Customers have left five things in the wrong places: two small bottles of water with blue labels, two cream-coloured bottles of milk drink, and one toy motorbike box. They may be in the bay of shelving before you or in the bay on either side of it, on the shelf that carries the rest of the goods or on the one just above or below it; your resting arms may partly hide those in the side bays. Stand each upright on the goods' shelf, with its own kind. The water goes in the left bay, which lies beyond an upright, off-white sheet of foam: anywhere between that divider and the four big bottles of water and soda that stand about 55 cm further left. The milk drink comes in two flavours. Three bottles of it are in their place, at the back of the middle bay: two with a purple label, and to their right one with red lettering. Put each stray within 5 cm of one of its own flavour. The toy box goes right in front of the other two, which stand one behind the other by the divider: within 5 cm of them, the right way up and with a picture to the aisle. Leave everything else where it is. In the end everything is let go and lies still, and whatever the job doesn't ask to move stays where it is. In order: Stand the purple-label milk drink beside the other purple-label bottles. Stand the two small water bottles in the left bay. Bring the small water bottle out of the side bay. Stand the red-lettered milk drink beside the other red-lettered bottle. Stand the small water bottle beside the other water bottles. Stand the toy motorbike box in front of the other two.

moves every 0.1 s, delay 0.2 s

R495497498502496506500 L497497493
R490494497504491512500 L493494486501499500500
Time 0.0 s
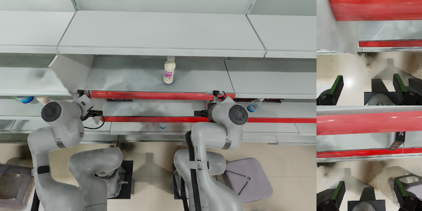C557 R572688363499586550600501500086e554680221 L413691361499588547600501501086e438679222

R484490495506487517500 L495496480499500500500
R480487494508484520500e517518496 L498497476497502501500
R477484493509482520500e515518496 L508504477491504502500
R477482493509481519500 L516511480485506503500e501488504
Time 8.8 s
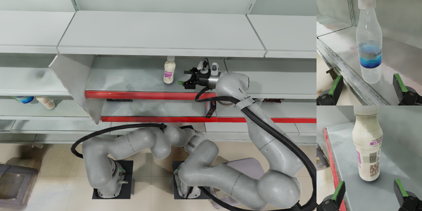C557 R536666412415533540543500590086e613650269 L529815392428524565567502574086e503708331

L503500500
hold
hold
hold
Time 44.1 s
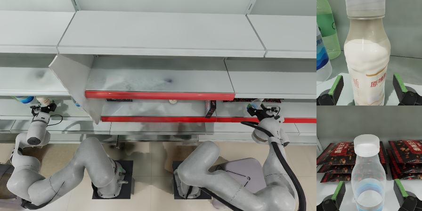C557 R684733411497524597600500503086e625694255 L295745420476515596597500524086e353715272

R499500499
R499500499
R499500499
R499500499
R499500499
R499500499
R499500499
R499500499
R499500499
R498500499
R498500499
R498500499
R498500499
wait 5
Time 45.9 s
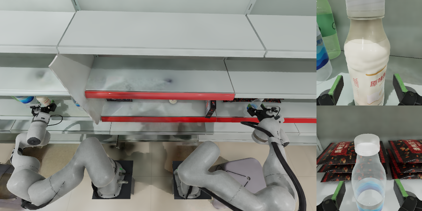C557 R684733410497524597600500503086e625694255 L295745420477514596597500524086e353715272

hold
R500500500500500500460 L500500500500500501460
R500500500500500500460 L500500500500500501460
R500500500500500500460 L500500500500500500460
R500500500500500500460 L500500500500500500460
R500500500500500500460 L500500500500500500460
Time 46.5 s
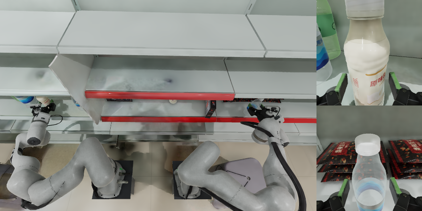C557 R684733410497524597600500503068e625694255 L295745420477514596597500524069e353715272

R500500500500500500460 L500500500500500500460
R500500500500500500460 L500500500500500500460
R500500500500500500460 L500500500500500500460
hold
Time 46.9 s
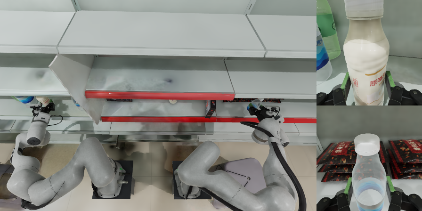C557 R684733410497524597600500503057e625694255 L295745420477514596597500524060e353715272

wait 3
R500496500 L500497500
R500492500 L500493500
R500486500 L500487500
R501480500 L500480500
R501480500 L500480500
R501480501 L500483500
R500483501 L501487500
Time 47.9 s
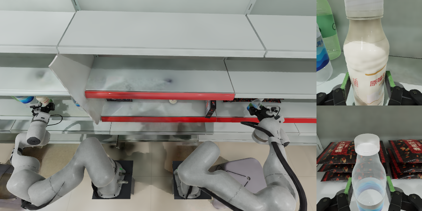C557 R684733410497525597600499503057e625693255 L295744420476515596597500524060e353715271

R499484502 L501490500
R499485502 L501490500
R500485502502500502490 L501490500
R500486501 L501491500
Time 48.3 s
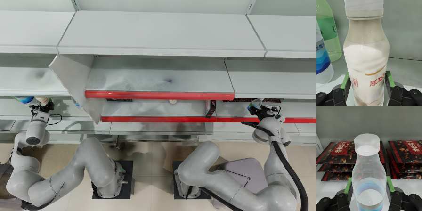C557 R684732410497526597600498503057e625691255 L295742419476514596597500524060e353715271

R500490501 L500494500
R500495500 L500497500
hold
hold
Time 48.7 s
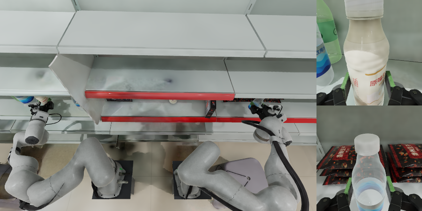C557 R684728410497524597600500503057e625691254 L295740420476514596597501524060e353713271

hold
L500502501
L500502501
L502501492497498498490
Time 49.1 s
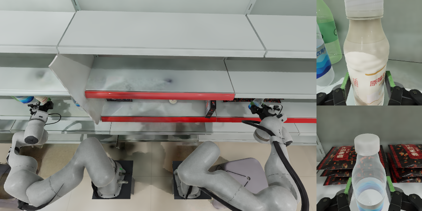C557 R684728410497524597600500503057e625691254 L295740419476515596597500524060e353712270

L503500482494496496490
L507496468491493493490
L510491456489491492490
L511490459490492494490
L514489457489491495490e528473455
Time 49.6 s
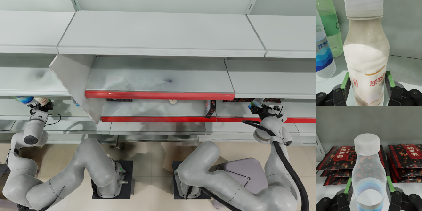C557 R684728410497524597600500503057e625691254 L295741415473522594596497528060e355711265

L516490457488490495490e529465458
L515491464489490496490
L515488462487487495490
L516487459487484495490e534458467
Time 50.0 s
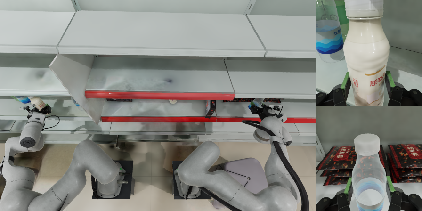C557 R684728410497524597600500503057e625691254 L298739403467534588592493537060e363706251

L512488468490488497490e526463476
L513487466491485498490
L512486464490482497490
L513481463491478497490e535467478
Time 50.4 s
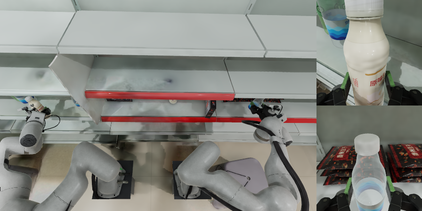C557 R684728410497524597600500503057e625691254 L302736393459546579586493550060e371697242

L515476461492476498490
L516471461494475499490
L516469462495474501490
L517465464497473502490
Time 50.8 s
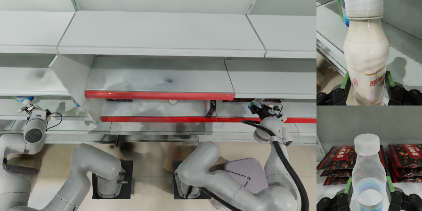C557 R684728410497524597600500503057e625691254 L306732383447556564574493567060e379688236

L518462466498473503490
L520459467500473503490
L521457467501473503490
L523455465502473504490
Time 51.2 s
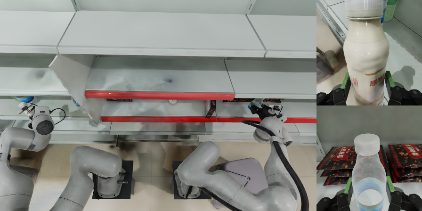C557 R684728410497524597600500503057e625691254 L312724374433559546554495584060e389679232

L524454464503473504490
L526454463504473505490
L528454462505473505490
L530454461506473505490
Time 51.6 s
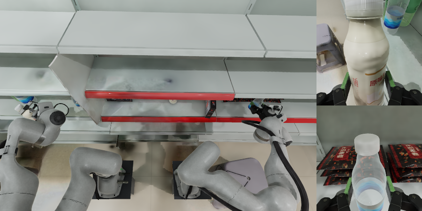C557 R684728410497524597600500503057e625691254 L321713365423558527530495595060e397672230

L532453460507473505490
L531455462508476505490
L530458464509478505490
L527462467509481504490e521503493
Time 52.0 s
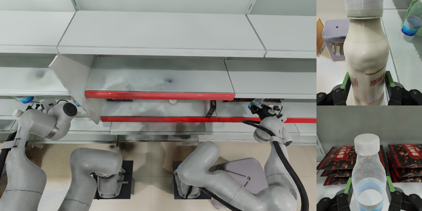C557 R684728410497524597600500503057e625691254 L332704354418557507504492600060e403667230

L528465469509483504490e519505493
L530466470508484503490
L533466470508484504490
L522471477507489504490
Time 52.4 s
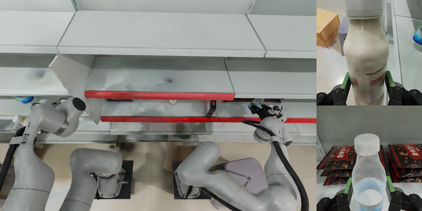C557 R684728410497524597600500503057e625691254 L343697346418556494485487598060e409663230

L524473480506491504490
L529475481506491504490
L536474480506490505490
L527475486505493505490
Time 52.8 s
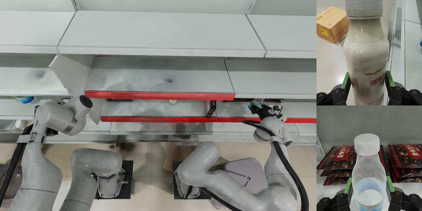C557 R684728410497524597600500503057e625691254 L353693340418556486473484595060e412662230

L529478490503495506490
L533480493501497507490
L541481495499497508490
L530481497499498507490
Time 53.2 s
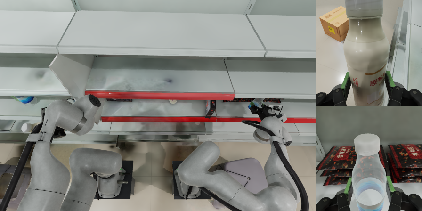C557 R684728410497524597600500503057e625691254 L364691335418554480466482592060e415661230

L531483502497500508490
L533485506496501509490
L540486509494502510490
L530484508496502509490
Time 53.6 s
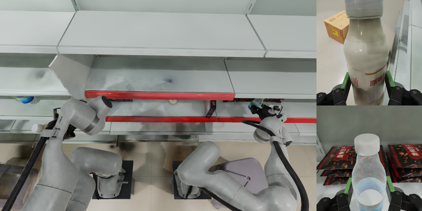C557 R684728410497524597600500503057e625691254 L374691334416550478466484593060e415657232

L530486513495504509490
L533488518494505508490e496465531
L539489522494507508490e499460537
L531486519496505507490
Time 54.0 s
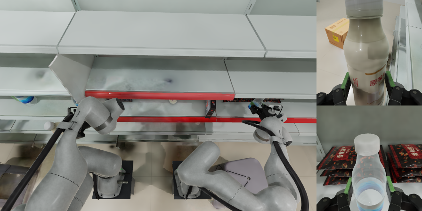C557 R684728410497524597600500503057e625691254 L384693336412543479471488595060e415650238

L532487521495506507490
L534490524495507507490
L539493527495508507490
L532491524497507506490
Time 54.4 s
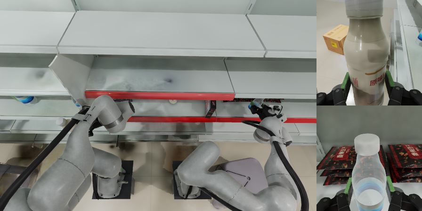C557 R684728410497524597600500503057e625691254 L393696341409537482478493597060e416641247

L534494526497508505490
L536498528497509505490
L541501530497510505490
L534497525498508504490
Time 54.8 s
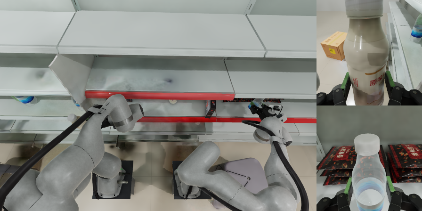C557 R684728410497524597600500503057e625691254 L401699345406531486485499599060e419632257

L535499526498508504490
L538501527498509504490
L543504529498511504490
L535499524499509503490
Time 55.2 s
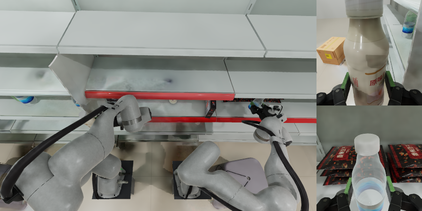C557 R684728410497524597600500503057e625691254 L410703351404526493494504600060e424626267

L537501524499509502490
L539502524500509502490
L544505526500510502490
L535500522500508502490
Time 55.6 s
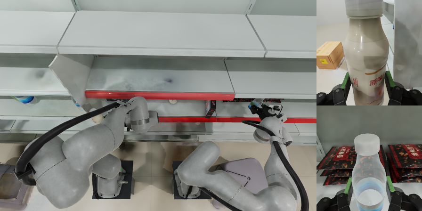C557 R684728410497524597600500503057e625691254 L420708356403523501503508600060e430622278

L537502523500509501490
L539503525500509501490
L544505528501511501490
L536499525502509501490
